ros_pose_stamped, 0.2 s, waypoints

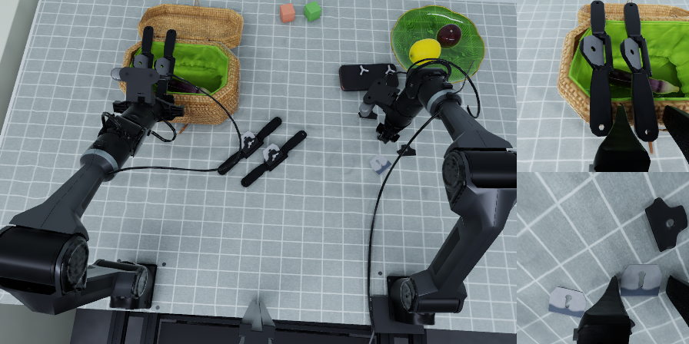R 398 -277 16, 0 0 -100, 85 -53 0, 55. L 391 274 131, 70 -1 -71, -2 -100 -1, 45. Camera -4 32 878, 30 1 -95, 5 -100 0
right_pose: {position: {x: 0.3983, y: -0.2770, z: 0.0161}, orientation: {x: 0.874, y: 0.487, z: 0.002, w: 0.000}}
right_gripper: {position: 0.0549}
left_pose: {position: {x: 0.3914, y: 0.2743, z: 0.1308}, orientation: {x: 0.924, y: -0.009, z: 0.381, w: 0.001}}
left_gripper: {position: 0.0450}

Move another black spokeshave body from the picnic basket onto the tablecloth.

right_pose: {position: {x: 0.3985, y: -0.2746, z: 0.0090}, orientation: {x: 0.871, y: 0.490, z: 0.001, w: 0.002}}
right_gripper: {position: 0.0545}
left_pose: {position: {x: 0.3897, y: 0.2748, z: 0.1283}, orientation: {x: 0.926, y: -0.011, z: 0.378, w: 0.001}}
left_gripper: {position: 0.0393}
